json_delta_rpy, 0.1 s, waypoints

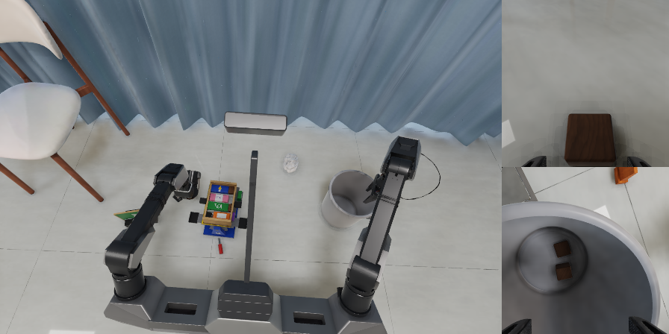R 336 -491 286, -9 26 -96, -90 39 19, 65. L 418 369 30, 36 54 -76, 84 -54 1, 56. Camera -122 -13 1284, 49 1 -87, 6 -100 2

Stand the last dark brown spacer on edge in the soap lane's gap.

{"right": {"position": {"x": -0.8, "y": -0.5, "z": 0.1}, "rotation": {"roll": 0.1, "pitch": -0.1, "yaw": 0.0}, "grip": 0.68}, "left": {"position": {"x": 2.6, "y": 2.9, "z": -7.8}, "rotation": {"roll": -0.4, "pitch": -0.2, "yaw": 0.3}}}
